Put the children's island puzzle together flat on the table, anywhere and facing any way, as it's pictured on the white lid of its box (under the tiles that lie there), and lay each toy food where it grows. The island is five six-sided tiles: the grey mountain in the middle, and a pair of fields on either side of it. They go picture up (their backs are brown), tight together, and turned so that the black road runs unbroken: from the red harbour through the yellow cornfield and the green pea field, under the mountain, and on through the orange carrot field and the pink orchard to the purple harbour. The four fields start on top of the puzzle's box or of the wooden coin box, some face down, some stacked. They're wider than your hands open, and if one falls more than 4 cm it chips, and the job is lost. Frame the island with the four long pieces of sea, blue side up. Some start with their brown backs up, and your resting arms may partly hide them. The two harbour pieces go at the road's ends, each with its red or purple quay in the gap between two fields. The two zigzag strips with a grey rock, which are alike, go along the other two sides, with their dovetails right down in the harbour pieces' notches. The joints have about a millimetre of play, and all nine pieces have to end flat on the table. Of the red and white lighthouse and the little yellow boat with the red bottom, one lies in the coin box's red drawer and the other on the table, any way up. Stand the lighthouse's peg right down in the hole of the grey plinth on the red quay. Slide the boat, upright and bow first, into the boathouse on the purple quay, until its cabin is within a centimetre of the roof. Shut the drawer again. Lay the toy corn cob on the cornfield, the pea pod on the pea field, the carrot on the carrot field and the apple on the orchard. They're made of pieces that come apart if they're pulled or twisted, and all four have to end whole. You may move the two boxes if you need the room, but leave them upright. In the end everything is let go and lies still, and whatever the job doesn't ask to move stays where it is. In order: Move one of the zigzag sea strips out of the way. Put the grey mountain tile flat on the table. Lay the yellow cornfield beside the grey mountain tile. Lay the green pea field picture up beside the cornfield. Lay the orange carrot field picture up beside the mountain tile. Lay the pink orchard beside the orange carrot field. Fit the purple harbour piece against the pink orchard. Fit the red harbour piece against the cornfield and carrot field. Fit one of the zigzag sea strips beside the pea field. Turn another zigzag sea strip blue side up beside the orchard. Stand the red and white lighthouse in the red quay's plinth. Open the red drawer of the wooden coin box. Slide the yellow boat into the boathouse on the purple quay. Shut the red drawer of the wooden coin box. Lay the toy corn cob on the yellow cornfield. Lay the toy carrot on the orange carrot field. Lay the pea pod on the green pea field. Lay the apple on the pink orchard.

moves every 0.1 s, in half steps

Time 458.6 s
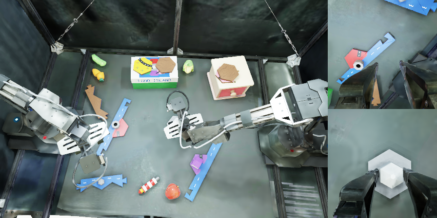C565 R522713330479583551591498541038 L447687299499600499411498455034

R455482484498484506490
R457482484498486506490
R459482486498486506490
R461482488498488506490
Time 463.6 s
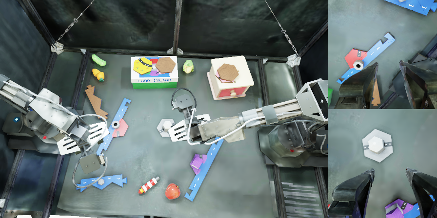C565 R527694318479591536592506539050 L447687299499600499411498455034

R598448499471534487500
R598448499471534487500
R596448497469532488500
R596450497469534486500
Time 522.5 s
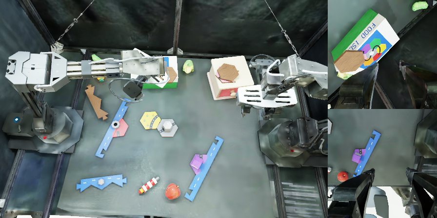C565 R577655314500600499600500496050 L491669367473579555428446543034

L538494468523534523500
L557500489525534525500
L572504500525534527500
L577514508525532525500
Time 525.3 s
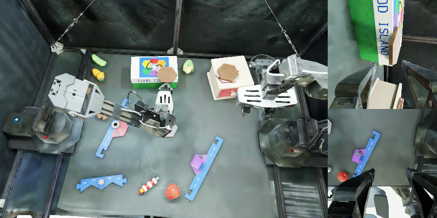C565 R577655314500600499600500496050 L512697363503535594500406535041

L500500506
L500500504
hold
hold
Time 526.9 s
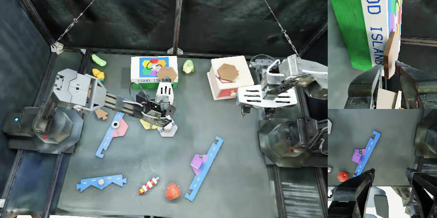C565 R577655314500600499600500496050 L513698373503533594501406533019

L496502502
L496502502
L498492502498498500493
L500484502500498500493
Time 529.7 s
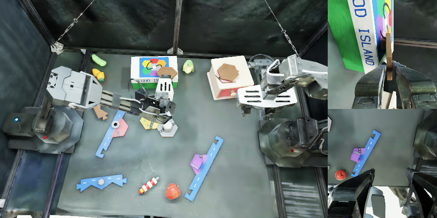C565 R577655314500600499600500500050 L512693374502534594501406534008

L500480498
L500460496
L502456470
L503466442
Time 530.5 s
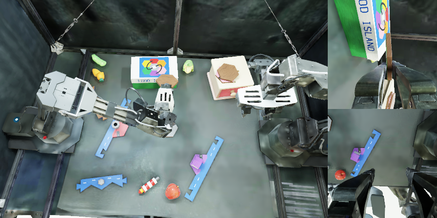C565 R577655314500600499600500501050 L512686359502534594502406534008

L500494470
L501496472
L501498472
L502500470
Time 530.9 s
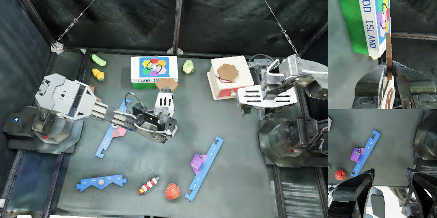C565 R577655314500600499600500501050 L512685354502535594501406535008

L503502476
L501504480
L501506482
L501508482
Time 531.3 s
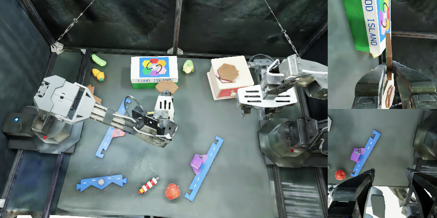C565 R577655314500600499600500501050 L512684351502535594501406535008

L501508482
L501510488502484458493
L502510494500468416493
L502512498499460396493
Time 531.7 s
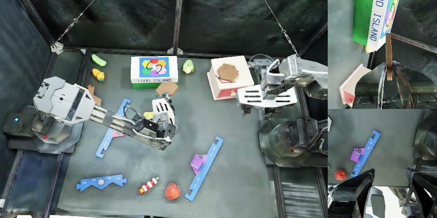C565 R577655314500600499600500501050 L512684349502535594463413533008

L502512498498460392493
L502514496498460392493
L502514498498458392493
L504514496500458392493
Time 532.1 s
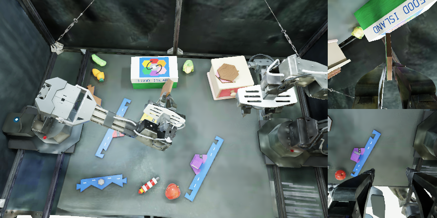C565 R577655314500600499600500501050 L512683350502535594409462516008

L504512496500458390493
L504512496500460390493
L504510498498460388493
L504510498498460388493
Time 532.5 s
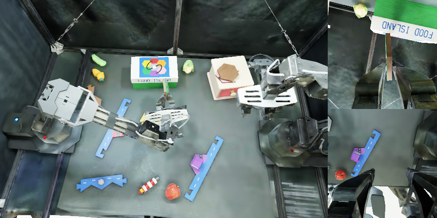C565 R577655314500600499600500501050 L512683350501535594406533489008

L504510498498458388493
L506508500500458388493
L504510500500458388493
L504508502500458388493
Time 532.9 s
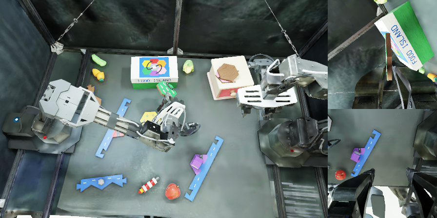C565 R577655314500600499600500501050 L511683349502536593457585469008

L504508502498458386493
L504506502500474428493
L504506502500488470493
L504506502502496492493
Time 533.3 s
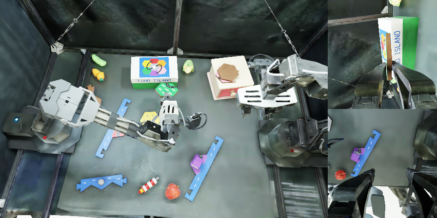C565 R577655314500600499600500501050 L511683349503536593497593464008

L504504502
L504506502
L502506502
L502506502
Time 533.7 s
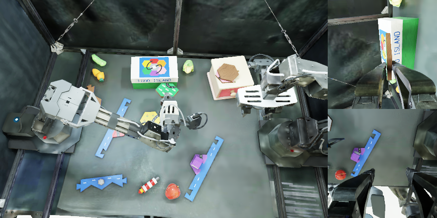C565 R577655314500600499600500501050 L512684349502536593499593464008

L502504502
hold
hold
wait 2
L485500475492498500493
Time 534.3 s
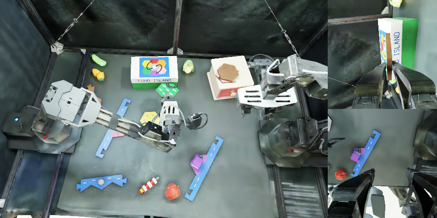C565 R577655314500600499600500501050 L512684349502536593499593464008

L471502449484498501493
L464498430478500499493
L460492416476502497493
L455492414476500497493
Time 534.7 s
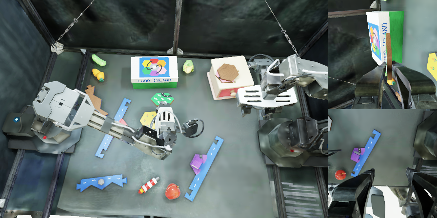C565 R577655314500600499600500501050 L506686338500546589500589454008

L456494420476500499493
L454498422476500499493
L456500420476500499493
L454502422478500499493
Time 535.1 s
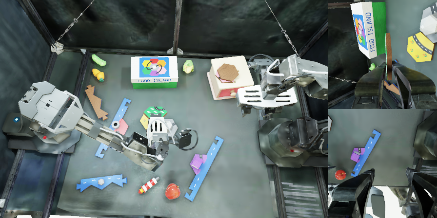C565 R577655314500600499600500501050 L500686325500558581501581442008

L458520426476500499493
L458536432474500501493
L465540442476500501493
L474550461478500501493
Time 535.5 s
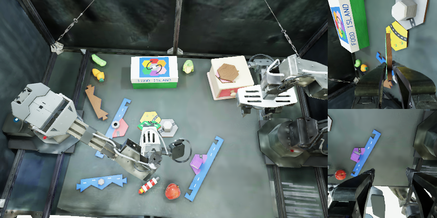C565 R577655314500600499600500501050 L494693315499569573502573432008

L485554477480500499493
L489554487482500499493
L490548493484500501493
L490542497490500503493
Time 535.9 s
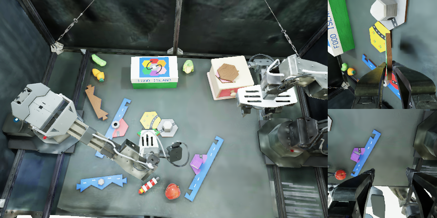C565 R577655314500600499600500501050 L494701312500575566503566425008

L490536503
L490532503
L490530501
L492528500
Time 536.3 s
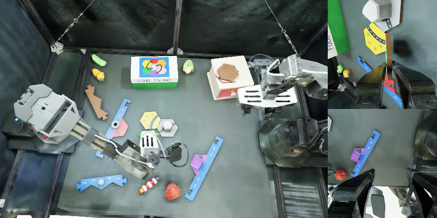C565 R577655314500600499600500501050 L494705312500576565503565424008

L490526503
L490526503
L490524503
L490518503
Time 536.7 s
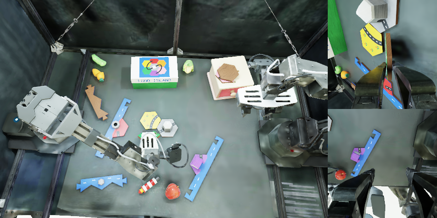C565 R577655314500600499600500501050 L494708312500576564503564424008

L490512503
L490510503
L490510503
L490510503
L490510503
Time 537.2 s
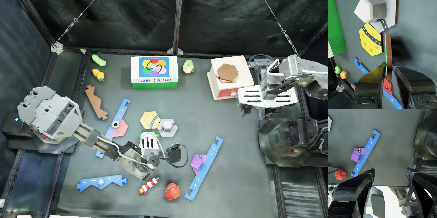C565 R577655314500600499600500501050 L493709312500576565503565424008

L492506502
L496504500
L496504500
L496502500498500502514
L496502500498500502513
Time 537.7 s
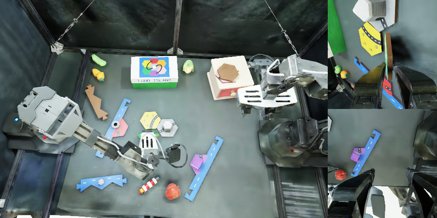C565 R577655314500600499600500501050 L492709312499576565502565424014

L498502500500500502509
hold
hold
L502498500
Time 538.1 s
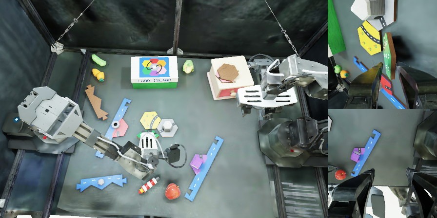C565 R577655314500600499600500501050 L492710312499576565502565424019

L503508488500500498513
L507520474500500498513
L507516474500500498508
L504516470498502498505
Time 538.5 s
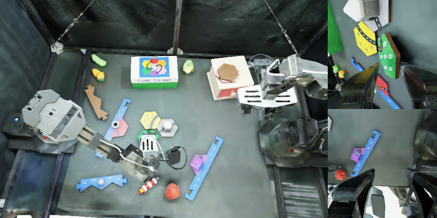C565 R577655314500600499600500501050 L492712311498576565502565424032

L504518468
L504520468
L504512468
L504502470
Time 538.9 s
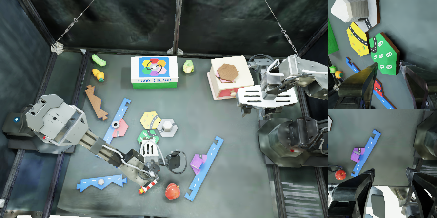C565 R577655314500600499600500501050 L493715307498576565502565424035

L503500472
L503498472
L502498470
L503498474
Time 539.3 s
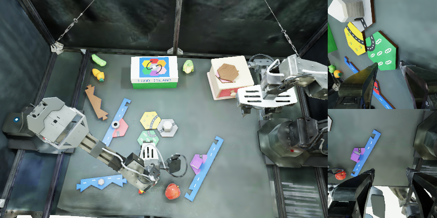C565 R577655314500600499600500501050 L493715304498576565502565424035

L501498480
L501498484
L503496488
L503498488
L501498488
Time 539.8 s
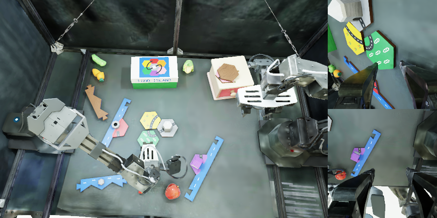C565 R577655314500600499600500501050 L493715303498576565502565424035

L501498488
L501498490
L502498494
hold
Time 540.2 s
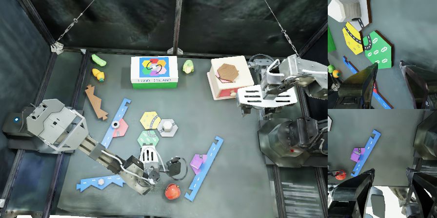C565 R577655314500600499600500501050 L493715302499577564502564423035

hold
L500480500
L500462500
L500458502492486494500
L502460502481474487500
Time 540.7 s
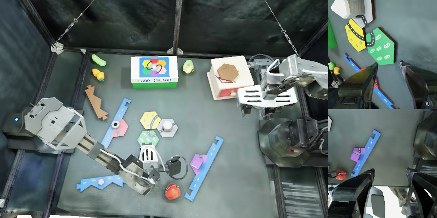C565 R577655314500600499600500501050 L492712301496578563505563423035

L502468508477466483500
L505472518475462483500
L503476522475462483500
L503478524475462483500
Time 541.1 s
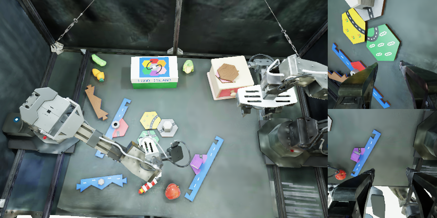C565 R577655314500600499600500501050 L492709303491586550528550418035

L501482522475462483500
L497486520475464485500
L495490520477464485500
L497490518477464485500
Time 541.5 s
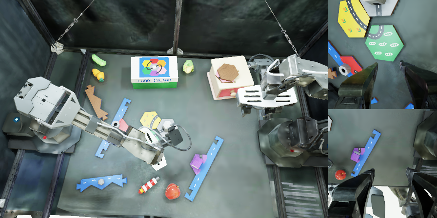C565 R577655314500600499600500501050 L492708305490593535550536421035

L497490520475464485500
L497490520475464485500
L497492520475462485505
L497492518475462485505
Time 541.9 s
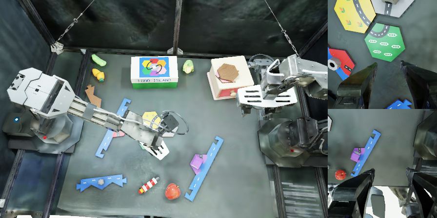C565 R577655314500600499600500501050 L492707307492598520569520431038

L497492516477464485500
L497492518477464485500
L497492516475464485500
L497492518475462485500
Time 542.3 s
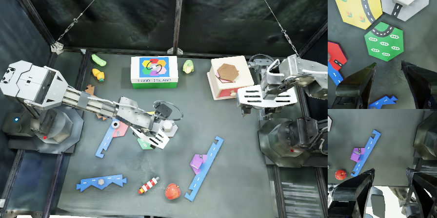C565 R577655314500600499600500501050 L492707309497600505584505446039

L497494514483474489500
L497496510492488494500
L496498504
L496498504
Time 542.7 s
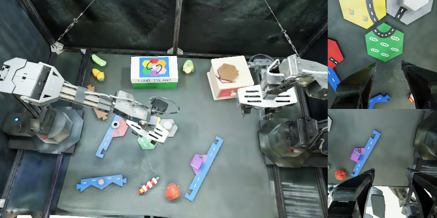C565 R577655314500600499600500501050 L492706310500600500588500452039

L496498504
L496498504
L498498504
L498498504
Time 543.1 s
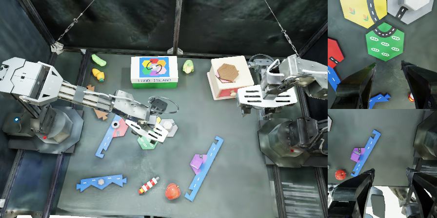C565 R577655314500600499600500501050 L492706310501600499588499453039

hold
hold
hold
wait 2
L491520482
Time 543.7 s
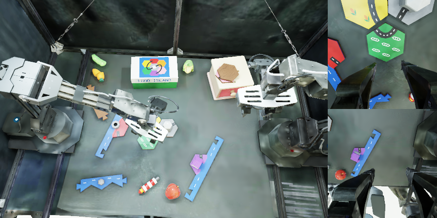C565 R577655314500600499600500501050 L491706310501600499588499453039

L480538467
L482532467
L482534463
L484536467502502502500
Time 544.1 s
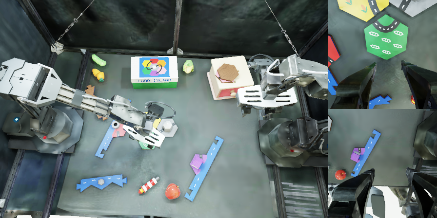C565 R577655314500600499600500501050 L489711306502600499588498453039

L482540469
L485534475
L489532485
L492534492
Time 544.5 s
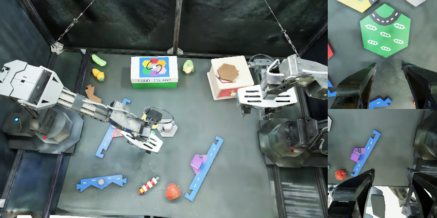C565 R577655314500600499600500501050 L488715303502600499588498453039

L492534494
L492532492
L492530492
L492528492
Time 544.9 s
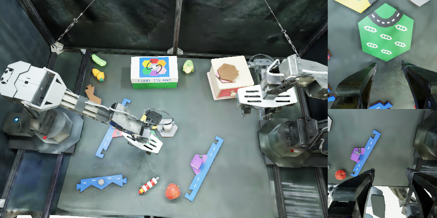C565 R577655314500600499600500501050 L488718303502600499588498453039

L492526492
L492526494
L494520494
L494518494
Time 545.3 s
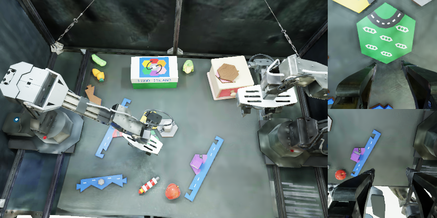C565 R577655314500600499600500501050 L488720303502600499588498453039

L492514494
L492514494
L492514494
L494514492
L494510494
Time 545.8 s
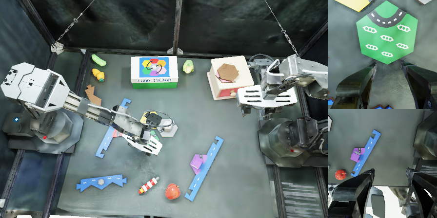C565 R577655314500600499600500501050 L487721302501600500588499453039

L496506498
L498502498
hold
L502500506
L507498512
L507498512
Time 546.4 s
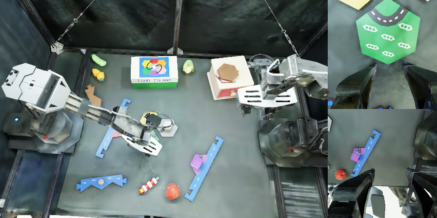C565 R577655314500600499600500501050 L486722302500600500588500452039

L511498513
L517496517
L517496519
L519496519
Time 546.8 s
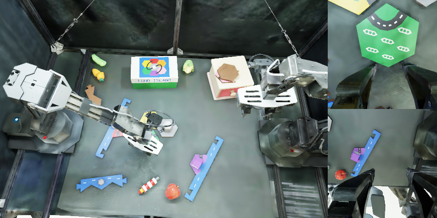C565 R577655314500600499600500501050 L487722303500600500588500452039

L519496517
L515498515
L513496511
L511498509
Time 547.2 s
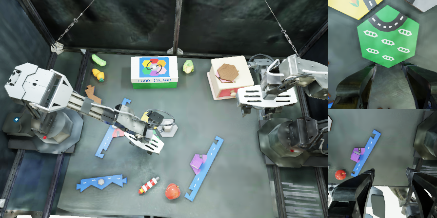C565 R577655314500600499600500501050 L488722304500600500588500452039

L511496509
L511496509
L511496509
L508498508
L506496502
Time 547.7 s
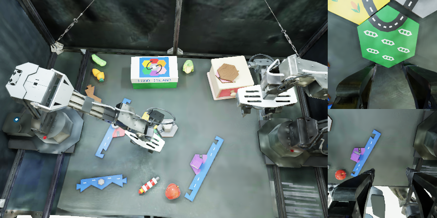C565 R577655314500600499600500501050 L489722306500600500588500453039

L504498500
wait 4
L498500496
L496498492
L495498490
L493498490
L493492490
L493486490
L496480492
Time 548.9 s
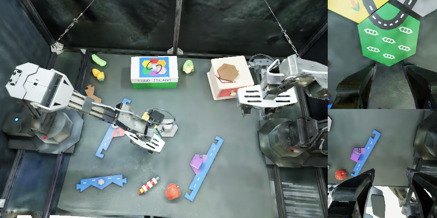C565 R577655314500600499600500501050 L489721305499600500588501453039

L498474492
L490450499
L478426503
L449416517498494496500
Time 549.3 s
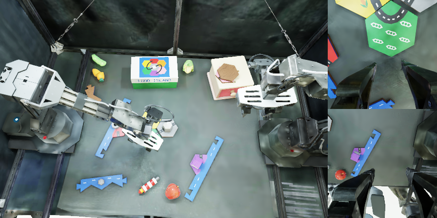C565 R577655314500600499600500501050 L486713306500600500588500453039

L419422530498492498500
L404428539500488500500
L400432541500488500500
L400434541500488500500
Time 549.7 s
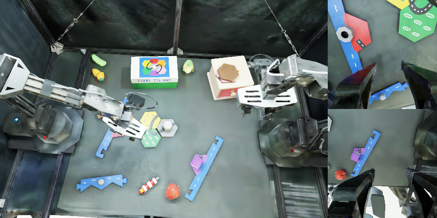C565 R577655314500600499600500501050 L471700312502600499590498457039

L398436541500488502500
L398438541500488502500
L398438539500490502500
L431464526500494504500
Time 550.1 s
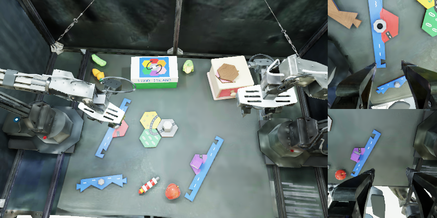C565 R577655314500600499600500501050 L456688319503600499593497463039

L465490512
L486506503
L490508501
L492508500
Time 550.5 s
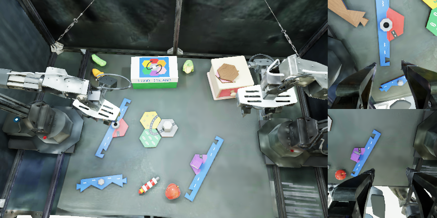C565 R577655314500600499600500501050 L453686320502600499593498464039

L494508500
L496506500
L498504500
hold
L498504500
hold
